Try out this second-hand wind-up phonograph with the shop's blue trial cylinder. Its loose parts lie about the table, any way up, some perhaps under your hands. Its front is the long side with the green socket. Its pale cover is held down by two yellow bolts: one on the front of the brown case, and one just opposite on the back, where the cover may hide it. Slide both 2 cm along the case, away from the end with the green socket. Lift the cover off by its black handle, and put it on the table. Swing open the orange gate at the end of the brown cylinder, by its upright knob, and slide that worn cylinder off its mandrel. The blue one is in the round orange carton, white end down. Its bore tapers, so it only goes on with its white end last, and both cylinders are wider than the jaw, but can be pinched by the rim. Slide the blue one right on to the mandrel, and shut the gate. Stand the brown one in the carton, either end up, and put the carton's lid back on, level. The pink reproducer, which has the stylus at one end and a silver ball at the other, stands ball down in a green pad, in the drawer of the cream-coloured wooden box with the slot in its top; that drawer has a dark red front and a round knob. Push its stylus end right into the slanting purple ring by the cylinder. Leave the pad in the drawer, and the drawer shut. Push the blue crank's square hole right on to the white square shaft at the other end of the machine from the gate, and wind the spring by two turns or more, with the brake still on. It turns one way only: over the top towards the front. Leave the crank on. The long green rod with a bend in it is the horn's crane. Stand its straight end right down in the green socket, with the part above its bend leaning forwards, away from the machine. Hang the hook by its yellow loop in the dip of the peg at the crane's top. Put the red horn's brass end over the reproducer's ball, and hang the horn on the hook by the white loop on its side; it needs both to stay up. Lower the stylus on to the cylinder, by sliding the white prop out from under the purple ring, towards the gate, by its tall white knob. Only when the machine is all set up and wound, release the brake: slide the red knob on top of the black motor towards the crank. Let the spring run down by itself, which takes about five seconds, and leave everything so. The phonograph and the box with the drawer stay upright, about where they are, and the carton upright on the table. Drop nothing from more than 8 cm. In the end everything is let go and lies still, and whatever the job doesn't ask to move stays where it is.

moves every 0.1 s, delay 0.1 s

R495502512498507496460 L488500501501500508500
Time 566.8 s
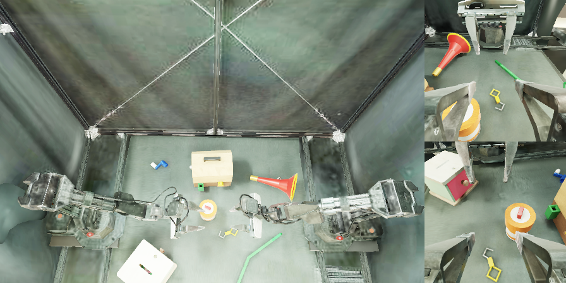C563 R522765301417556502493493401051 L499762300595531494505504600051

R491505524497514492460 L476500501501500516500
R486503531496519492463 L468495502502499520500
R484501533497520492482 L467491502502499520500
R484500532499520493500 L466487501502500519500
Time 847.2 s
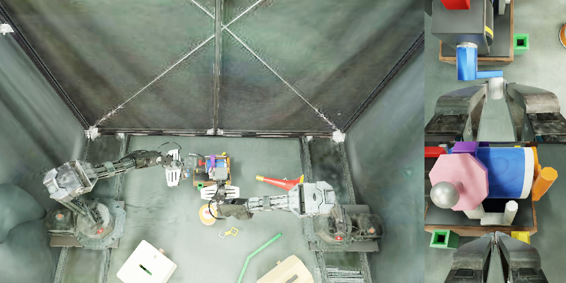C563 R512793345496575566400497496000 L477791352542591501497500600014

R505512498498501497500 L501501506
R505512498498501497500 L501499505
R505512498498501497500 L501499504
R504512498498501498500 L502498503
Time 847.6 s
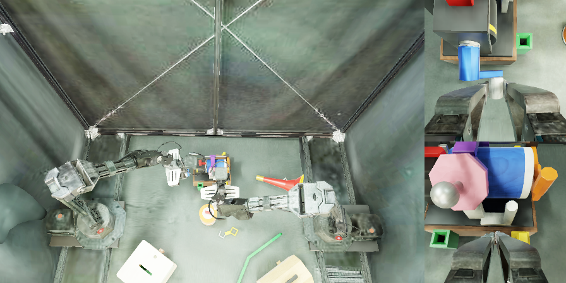C563 R512793345496575566400497496000 L477791353542591501497500600014

R504512498 L501498502
R505512498498501497500 L501498502
R505512498498501497500 L501499501
R505512498498501497500
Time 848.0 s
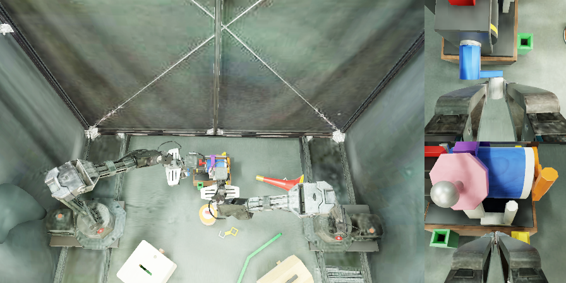C563 R512793345495575566400497496000 L477791354542591502496500600014

R504512497
R504512498
R504512497
R504512497
R504508497498501497500
R504503497 L501499500
R504501498
R503501498
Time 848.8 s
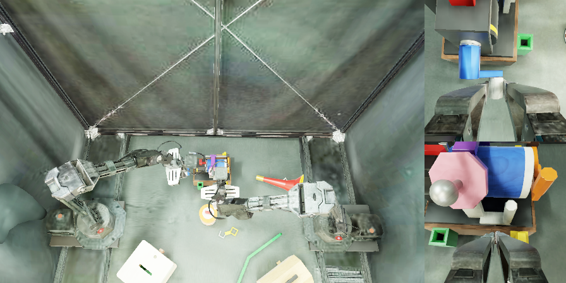C563 R512793345497576565400498497000 L477791354542591502496499600014

R502498498 L500500499500500500518
R502495498 L500500499500500500518
R501493499 L498502498499500501511
R499491499 L497503497
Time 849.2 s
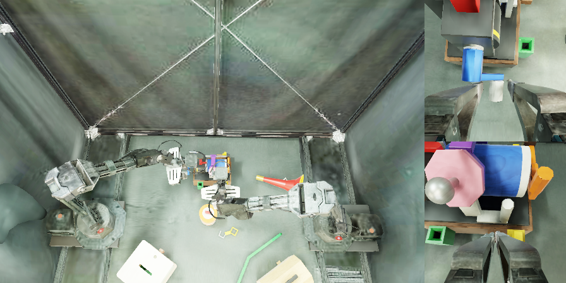C563 R514793344499576564400500497000 L478790355543590503496498600031

R499491500 L497503497
R497492500 L498502497
R497492500 L498502498
R496492500 L498502498
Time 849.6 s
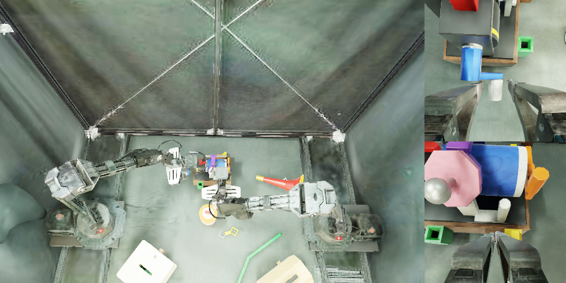C563 R514793344500577564400501498000 L478790354543590503496499600032

R497493500 L499502499
R497493500
R497494500 L499501499
R498496500
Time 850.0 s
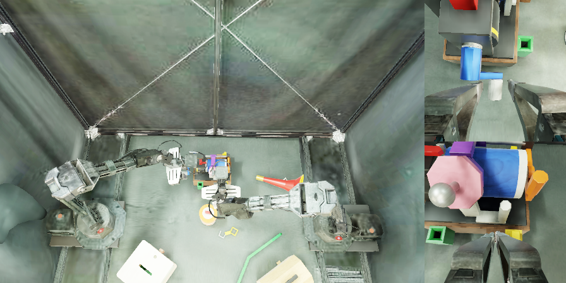C563 R514791344499577564400501498000 L478790354543590503496499600032

hold
hold
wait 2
R500491492500499500500 L494491499
R500482484 L489480499
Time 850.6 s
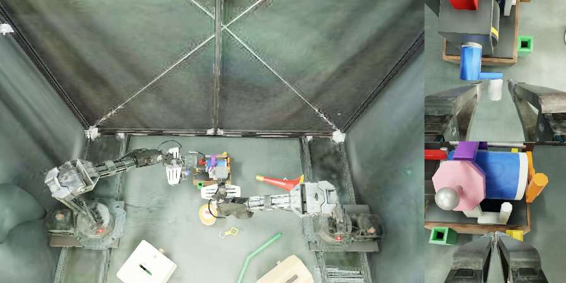C563 R514790344499577564400500498000 L478790354542591502496499600032

R500482484498491499526 L486469497
R499486484495483497526 L484465495502499501500
R502494489494482496518 L483469484502500503500
R504499492495484496500 L484473474501501504500
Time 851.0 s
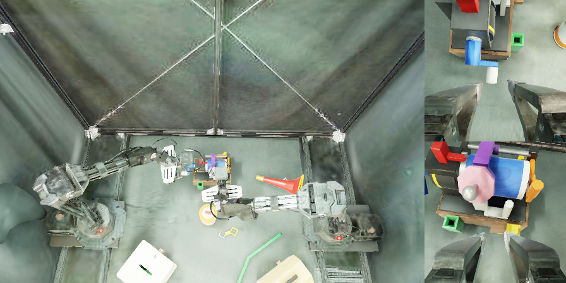C563 R513784339492579561401502484024 L473782352541591503495500600032

R505502493496487496500 L487478469501503504500
R506503493497487496500 L487480467501503504500
R506504493497487495500 L485481467501503504500
R505503493497487496500 L486482467501503503500
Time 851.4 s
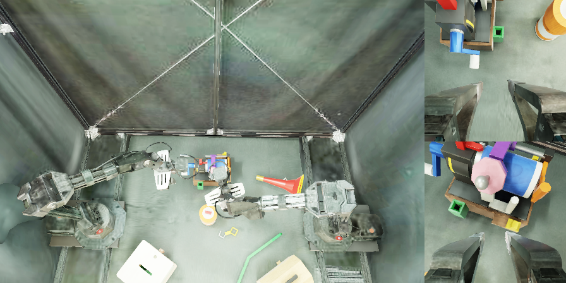C563 R514782336484582555406505466026 L468774342536593503495499600032

R506504493496487496500 L485482467501503503500
R506505492496486496500 L484482466501502503500
R507506491497487495500 L484483468501502503500
R506506490497487496500 L484483468501502502500
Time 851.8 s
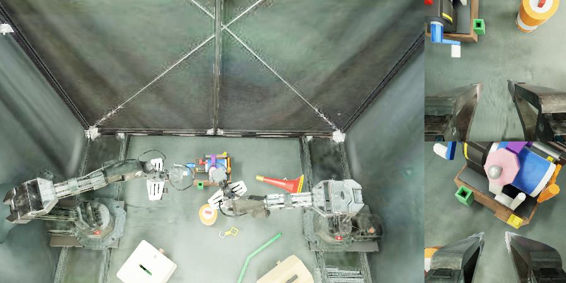C563 R515782334479585549414508449026 L462767331533594503497498600032

R507507489497486495500 L482482468501502502500
R506506489498487496500 L482484470
R506507489498487496500 L482483470500503501500
R506508487497486496500 L480483470
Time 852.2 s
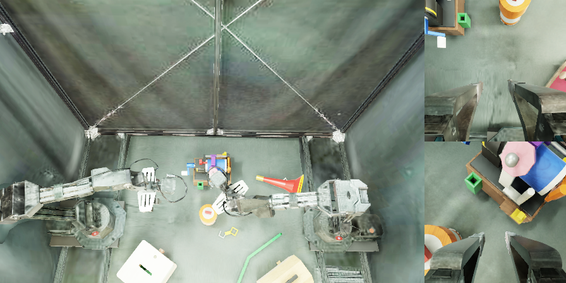C563 R516782330475587543425510435026 L456761319531595503498498600032

R506508488497487496500 L481484471
R507509486498487496500 L480484471499502501500
R507509486498486495500 L478483472498502501500
R506509485498486496500 L479482474
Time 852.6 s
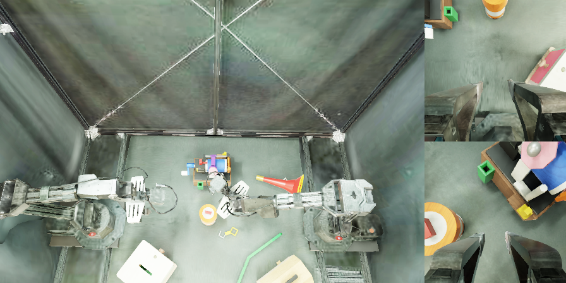C563 R518783326472588537438512423026 L449755309530595501499499600032

R506510481497484496500 L489488484
R507511478497481495500 L498493493
R508511475498479495500 L502496500
R509512474498479495500 L503497501
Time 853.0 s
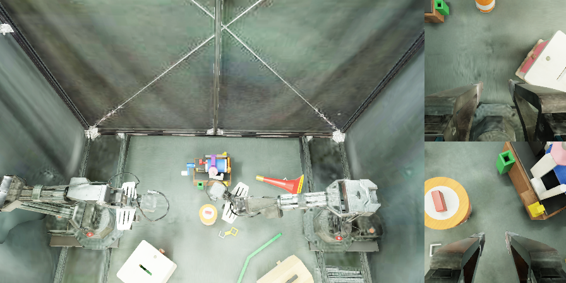C563 R520784321469590529457514411026 L444752303530596499501500600032

R508512473498479495500 L504497500
R508512473497479495500 L504497500
R509513473497479495500 L503498500
R510513472498480495500 L502500500
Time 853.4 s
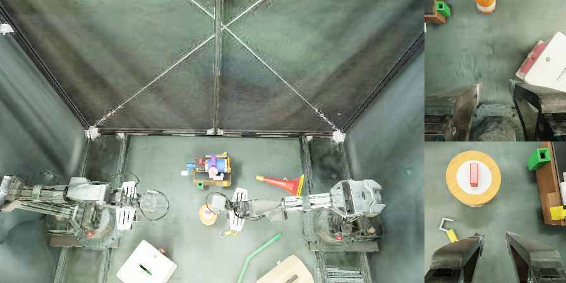C563 R522785313467592519484515402026 L444751304530595500500500600032

R509512471498480495500
R510512471498479495500
R510513472497479495500
R510513472497479496500
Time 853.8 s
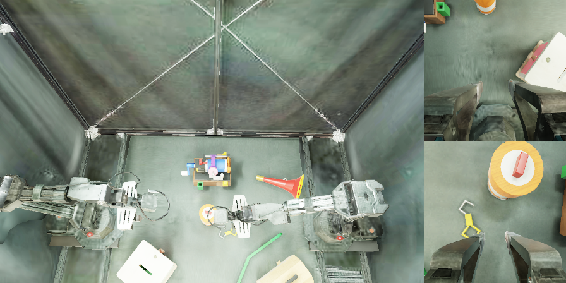C563 R524787305467594510512515402026 L445751304530595500500500600032

R510513472498480496500
R511513471498480496500
R512513471498479495500
R512513472497479495500
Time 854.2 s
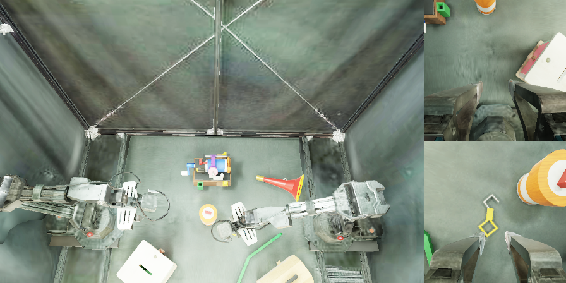C563 R527789296469595500539513409026 L445751304530595500500500600032

R512514472497480494500
R512514473497481494500
R512516473497480494500
R512517475497480494500
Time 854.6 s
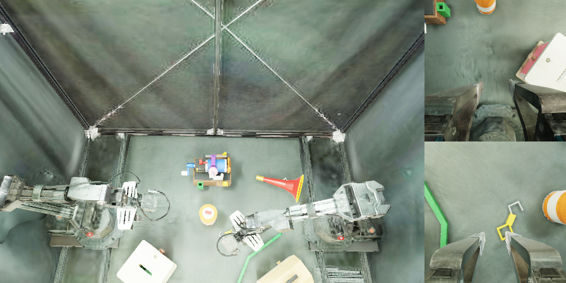C563 R530790288474596491563510423026 L445751304530595500500500600032

R509515482497488495500
R508515484497489495500
R508515484497489495500
R508514484497489495500
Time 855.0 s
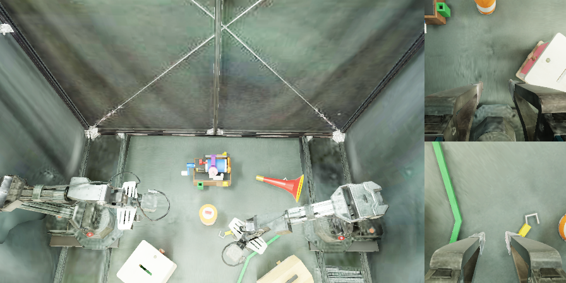C563 R532792282479597485577507437026 L445751304530595500500500600032

R505512487498493496500
R504511489498494496500
R504511489498493496500
R504511488497492496500
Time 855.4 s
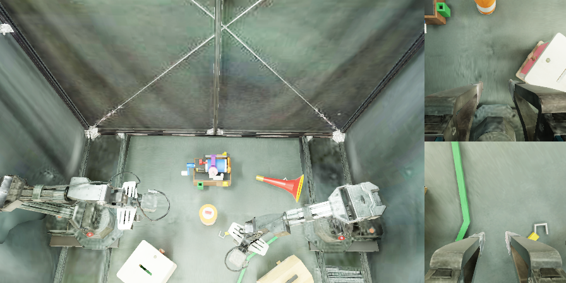C563 R533793279483597481584505446026 L445751304530595500500500600032

R504511487497492496500
R504511488498493496500
R503510491498496496500
R503509493498498497500
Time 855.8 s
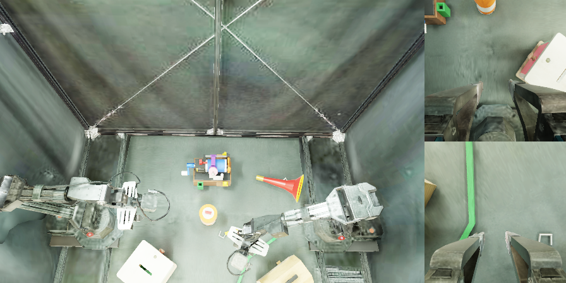C563 R534794277486597478589503455026 L445751304530595500500500600032

R502509495499500497500
R502509496
R502509496
R502509496
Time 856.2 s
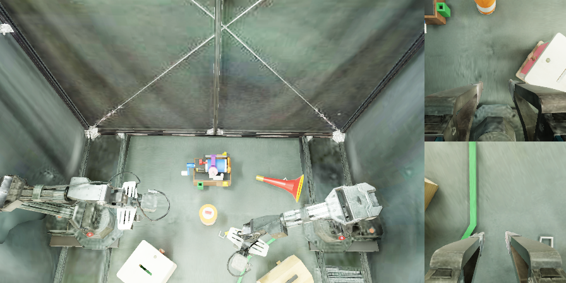C563 R534795276487597478590502456026 L445751304530595500500500600032

R502506497
R501503498
R501502498
hold
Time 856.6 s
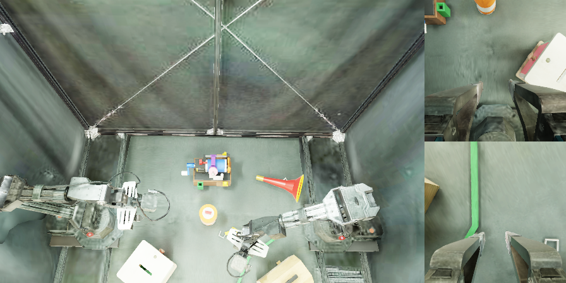C563 R534796275489597477590500456026 L445751304530595500500500600032

hold
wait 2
R506505489
R511509479
R513509481
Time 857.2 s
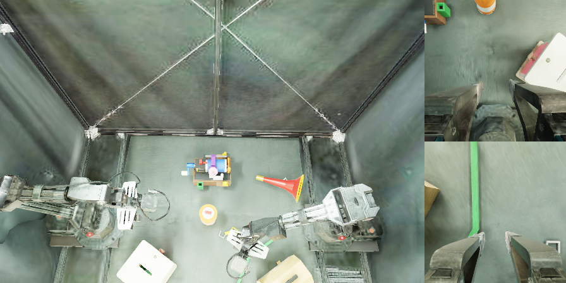C563 R535797273488597477589500455026 L445751304530595500500500600032

R513510484
R511511487
R509509491
R506507495
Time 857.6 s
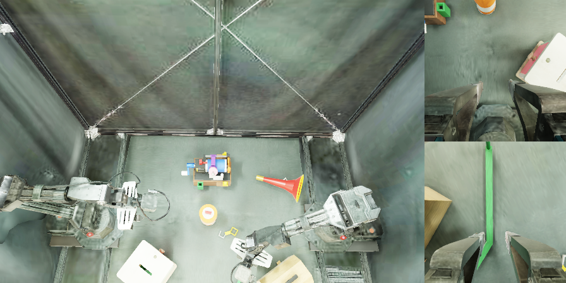C563 R538800267488597477590500456026 L445751304530595500500500600032

R504506499
R504505502
R504504501
R504503502
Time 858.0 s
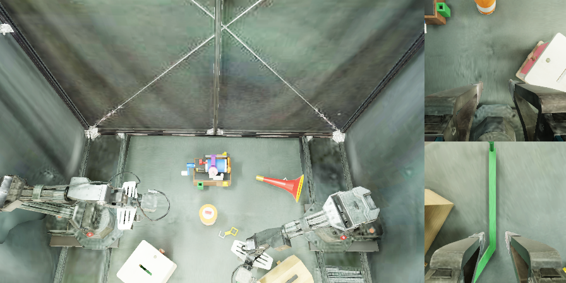C563 R538801266488597477590500456026 L445751304530595500500500600032

R504503501
R504503501
R504503501
R504503501
R502503500
R500506499
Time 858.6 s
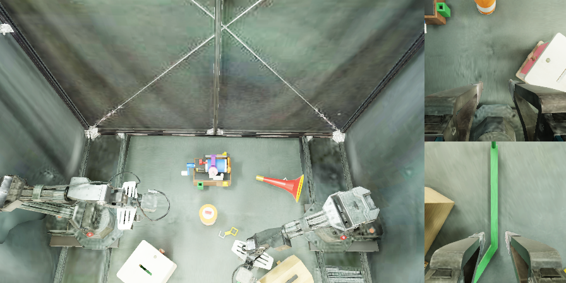C563 R539801266489597477590500455026 L445751304530595500500500600032

R500509499
R499509498
R500506498
R500506498
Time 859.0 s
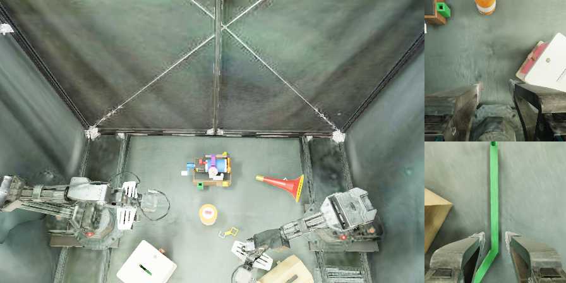C563 R539804265489597477589500455026 L445751304530595500500500600032

R499506499
R499508499
R499508499
R500504499
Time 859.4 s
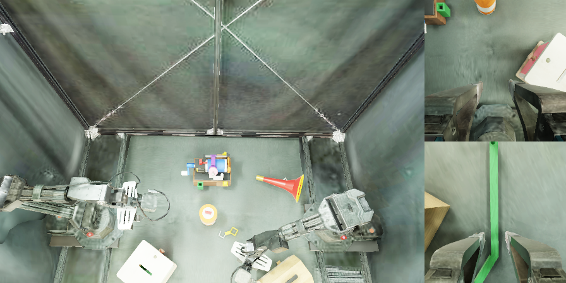C563 R538806265489597477589499455026 L445751304530595500500500600032

hold
hold
hold
hold
R500500500500499501475
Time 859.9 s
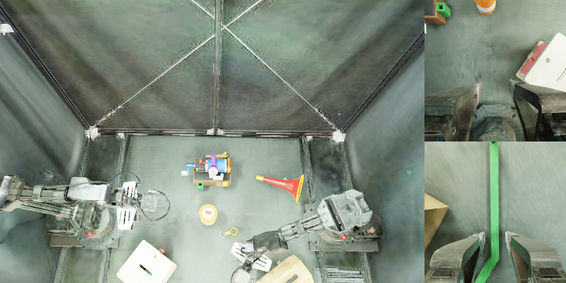C563 R538807265489597477589500455026 L445751304530595500500500600032

R500500500500500501475
R500500500500500500488
R499500500500500500492
R499499500500500500492
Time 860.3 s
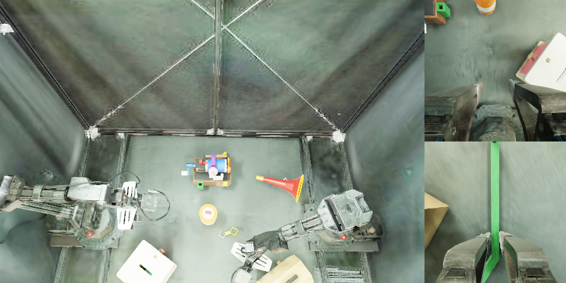C563 R539807265489597477590500455010 L445751304530595500500500600032

R499499500500500500492
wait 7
R500488500
R499475501
R497466501500502504492
R495463502500503508492
R489465508500505515492
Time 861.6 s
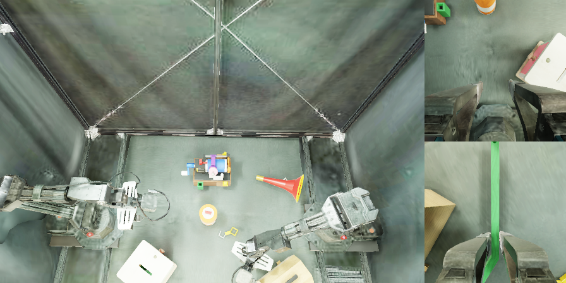C563 R539800265488597478589501455010 L445751304530595500500500600032

R486468513501507519492
R483472520502508520492
R480472524502509521492
R478473528502509521492
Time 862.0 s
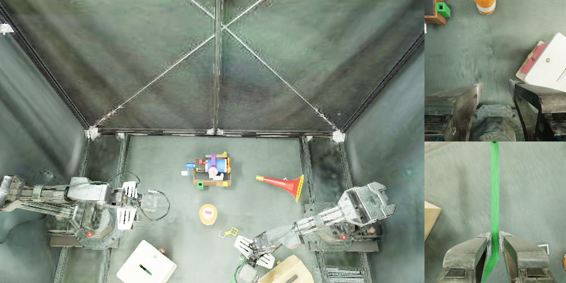C563 R533790269466592481584520449010 L445751304530595500500500600032

R476472532502510522492
R477473534501510522492
R476472534501509522492
R476473534500508522492
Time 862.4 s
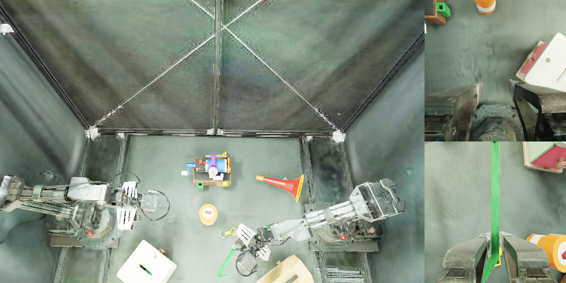C563 R525780279442580488569542441010 L445751304530595500500500600032

R476473535499508522492
R477472536498507522492
R477471537498507523492
R478471538496506523492
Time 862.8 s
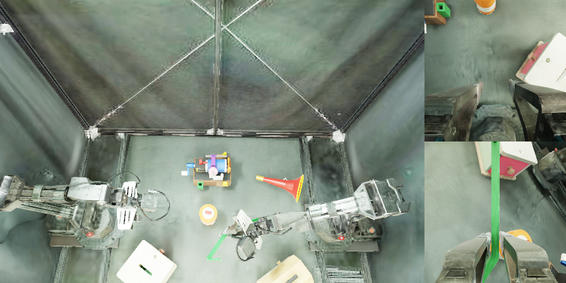C563 R516771290422562493551557436010 L445751304530595500500500600032

R478470538496506523492
R478472539495504522492
R478475539494503521492
R480478539493502519492
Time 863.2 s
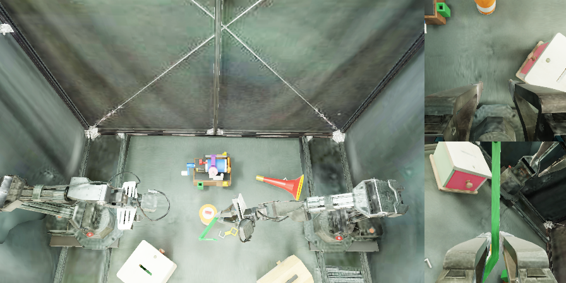C563 R507760303407538496530565430010 L445751304530595500500500600032

R481477535493501518492
R483479528494500515492
R484479529493499515492
R483479531492499515492
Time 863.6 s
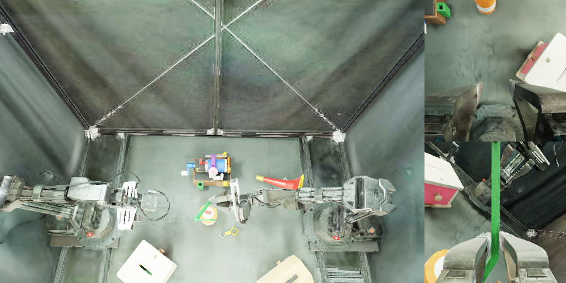C563 R501753314402518494516564425010 L445751304530595500500500600032

R486480531493499514492
R487480532493498514492
R488480532493497514492
R490482531494497513492
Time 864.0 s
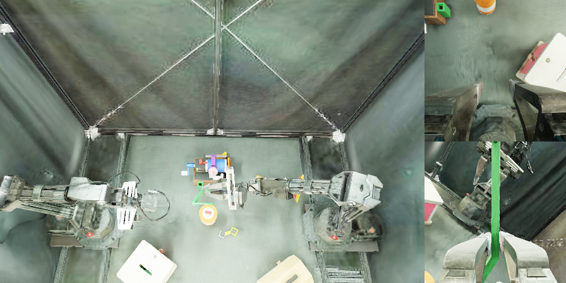C563 R496747324400502491508559420010 L445751304530595500500500600032

R494488521496498509492
R497491517496498508492
R498491516496498508492
R499490518496499508492
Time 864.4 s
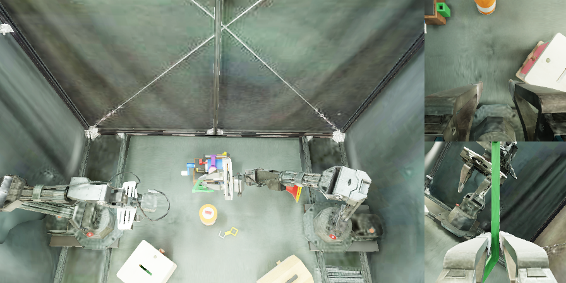C563 R493744331401490488504557418010 L445751304530595500500500600032

R500492518496500506492
R500493515497499505492
R500494512497499504492
R501493513497500505492
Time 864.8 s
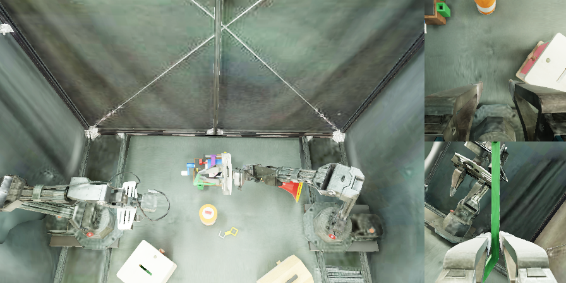C563 R492742335402484487502554416010 L445751304530595500500500600032

R501493512497500505492
R501493512497500504492
R501494511498500503492
R501495507
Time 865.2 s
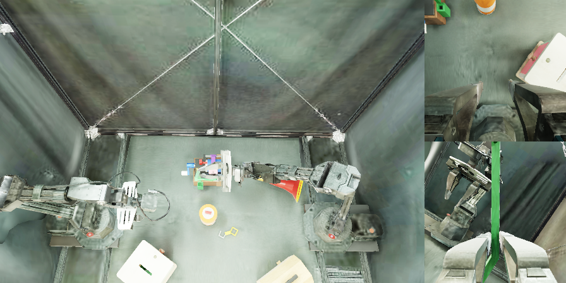C563 R492741338403480487501553415010 L445751304530595500500500600032

R502496505
R502497504
R502497504
R502496504
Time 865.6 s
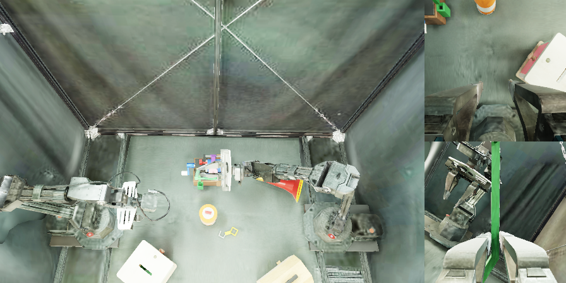C563 R492741338403479486501553415010 L445751304530595500500500600032

R501497504
R501497503
hold
hold
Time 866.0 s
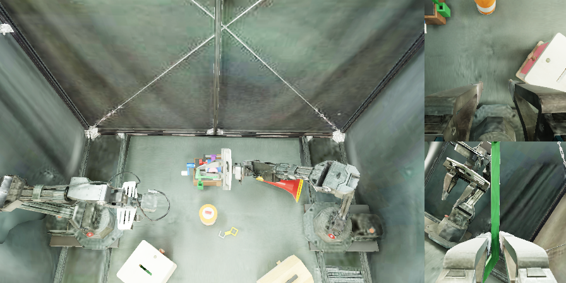C563 R492740339403478487500552414010 L445751304530595500500500600032

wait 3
R500502500
R500504501
R500504501
R500506501
R500504501
R500503501
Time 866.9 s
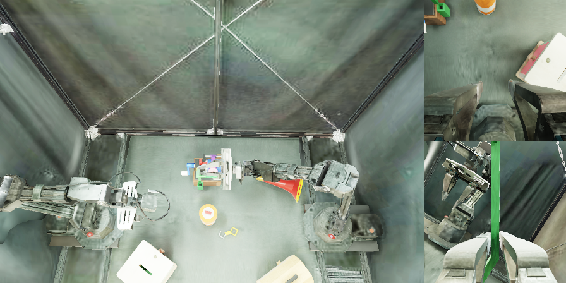C563 R492741339403478487500551414010 L445751304530595500500500600032

R500503501
R500503501
hold
hold
R500503500
